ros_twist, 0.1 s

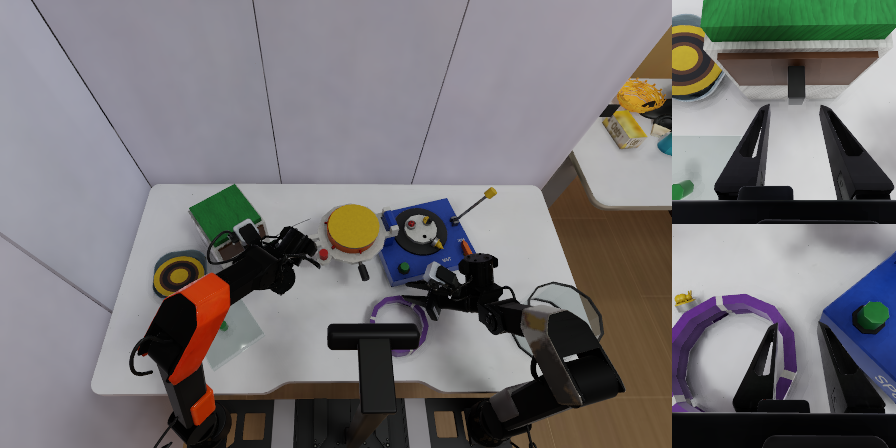R 269 -144 78, 33 80 -51, 91 -41 -6, 32. L 345 230 130, 61 46 -64, 60 -80 -1, 40. Camera -81 49 943, 53 -2 -85, -1 -100 2

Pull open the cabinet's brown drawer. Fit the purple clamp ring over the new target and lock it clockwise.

right_twist: {linear: {x: -0.039, y: 0.010, z: -0.005}, angular: {x: 0.16, y: -0.13, z: 0.10}}
right_gripper: {position: 0.032}
left_twist: {linear: {x: 0.000, y: 0.000, z: 0.000}, angular: {x: 0.00, y: 0.00, z: 0.00}}
left_gripper: {position: 0.038}
